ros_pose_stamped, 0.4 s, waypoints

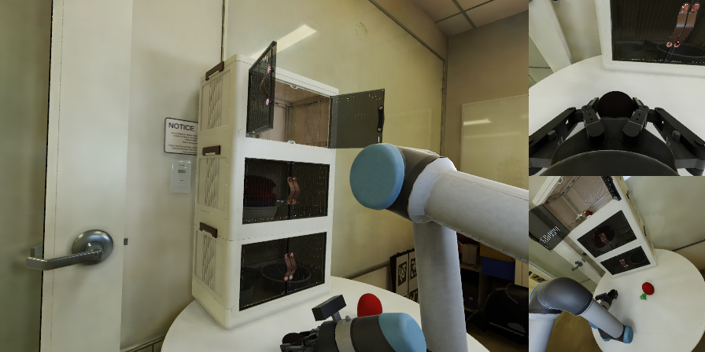R 625 143 50, 86 14 -49, 17 -99 0, 66. Camera 148 578 471, 83 -56 -1, -56 -83 4
pose: {position: {x: 0.6251, y: 0.1426, z: 0.0499}, orientation: {x: -0.861, y: -0.073, z: -0.503, w: 0.040}}
gripper: {position: 0.0657}

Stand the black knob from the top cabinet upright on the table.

pose: {position: {x: 0.6234, y: 0.1445, z: 0.0463}, orientation: {x: -0.861, y: -0.074, z: -0.501, w: 0.041}}
gripper: {position: 0.0255}
